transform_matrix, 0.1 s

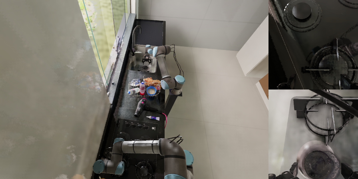R 411 -999 64, 0 37 -93, 100 0 0, 87. L 593 507 362, -9 -20 -97, -90 43 0, 88. Camera 383 614 1640, 8 -57 -82, -99 -14 0
right matrix: 0.000 1.000 0.000 0.411 0.928 0.000 0.373 -0.999 0.373 0.000 -0.928 0.064; gripper: 0.087
left matrix: -0.423 -0.901 -0.095 0.593 -0.878 0.433 -0.203 0.507 0.224 -0.002 -0.975 0.362; gripper: 0.088

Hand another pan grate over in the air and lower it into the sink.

right matrix: 0.000 1.000 0.001 0.413 0.927 0.000 0.374 -0.992 0.374 0.000 -0.927 0.158; gripper: 0.088
left matrix: -0.421 -0.901 -0.099 0.587 -0.878 0.433 -0.203 0.498 0.226 0.002 -0.974 0.312
